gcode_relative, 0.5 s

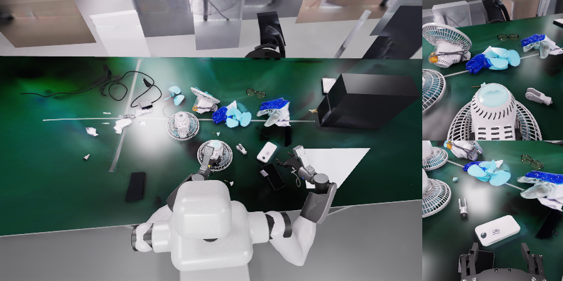R 368 -422 161, 76 33 -57, 40 -91 1, 70. L 434 -42 106, 77 -33 -54, -40 -92 -1, 67. Camera -81 -2 1266, 47 -3 -88, -8 -100 -1

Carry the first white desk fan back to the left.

T2 G91 G1 X3.2 Y4.8 Z11.2 A1.0 B3.0 C0.1 S49.9
